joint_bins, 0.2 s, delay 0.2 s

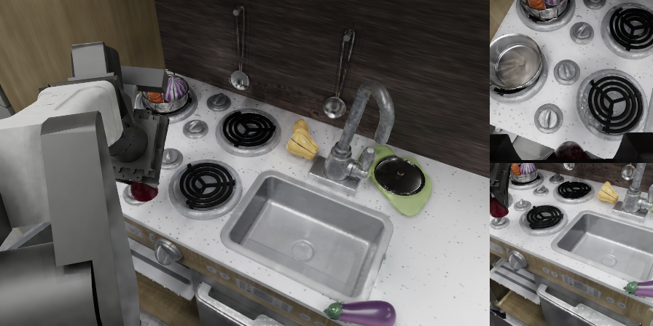R joints 41 87 58 -30 11 18, 269 206 158, 50 19 -85, 34 -94 -1, 33. Camera -24 -131 672, 59 31 -75, 47 -88 0

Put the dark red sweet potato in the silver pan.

132 169 188 108 129 132 0
